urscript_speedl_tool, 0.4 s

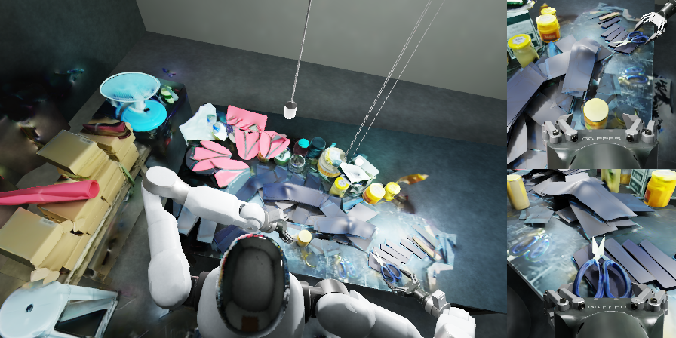R 664 1323 227, -39 61 69, 87 0 50, 92. L 201 1158 380, 67 74 7, 10 0 -100, 81. Camera 1346, 1 86 52, 100 -1 0

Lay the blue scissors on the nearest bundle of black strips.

speedl(in_tool([-0.016, -0.001, 0.011, 0.01, 0.01, -0.01]), a=5) # right
rq_move(61) # right
speedl(in_tool([0.000, 0.000, 0.000, 0.00, 0.00, 0.00]), a=5) # left
rq_move(50) # left
